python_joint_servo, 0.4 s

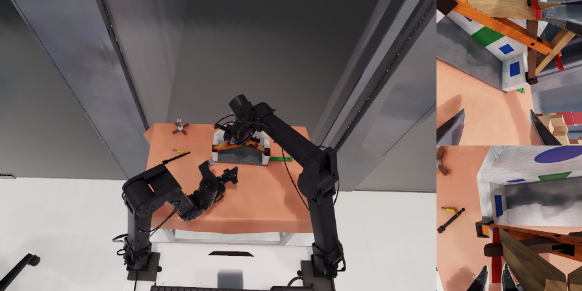R joints 36 121 114 -57 -8 46, 407 8 174, 22 33 -92, -13 -92 -36, 11. L joints -50 107 28 63 -17 -63, 312 0 101, 80 -52 -30, -5 -56 83, 59. Camera -172 36 991, 57 2 -82, 3 -100 0
right.servo_j([0.627, 2.117, 1.982, -1.001, -0.135, 0.805])
right.gripper.move(0.011)
left.servo_j([-0.879, 1.864, 0.495, 1.104, -0.302, -1.108])
left.gripper.move(0.059)

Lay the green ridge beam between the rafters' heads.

right.servo_j([0.627, 2.117, 1.986, -1.000, -0.134, 0.805])
right.gripper.move(0.019)
